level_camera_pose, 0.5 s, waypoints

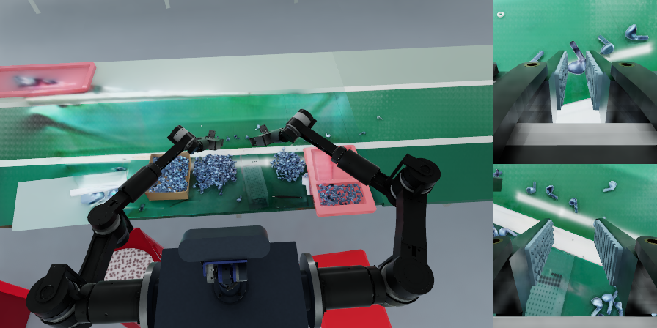R 39 1026 821, -27 77 58, 91 0 42, 37. L -156 1107 877, 13 73 67, 98 1 -20, 17. Camera 1152, -1 83 56, 100 1 0
R510757455473577558591500542037 L461777469513573567598501480017

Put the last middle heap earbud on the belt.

R509757455473577558590500543039 L462783474513573567598500480013
